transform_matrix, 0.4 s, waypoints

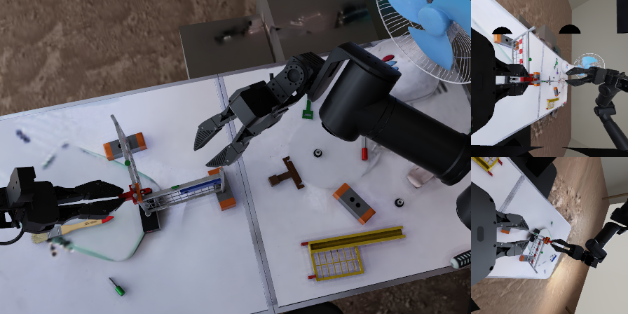R 468 -34 241, -9 68 -73, 93 31 18, 32. L 462 160 175, -2 -86 -51, -100 2 1, 13. Camera 150 21 1112, 32 -11 -94, -33 -94 0
right matrix: -0.350 0.932 -0.088 0.468 0.660 0.313 0.683 -0.034 0.664 0.181 -0.725 0.241; gripper: 0.032
left matrix: -0.003 -1.000 -0.017 0.462 -0.510 0.016 -0.860 0.160 0.860 0.006 -0.510 0.175; gripper: 0.013

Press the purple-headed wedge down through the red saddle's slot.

right matrix: -0.671 0.737 -0.080 0.482 0.635 0.628 0.450 -0.144 0.382 0.252 -0.889 0.288
left matrix: -0.003 -1.000 -0.017 0.462 -0.508 0.017 -0.861 0.159 0.861 0.006 -0.508 0.175; gripper: 0.000
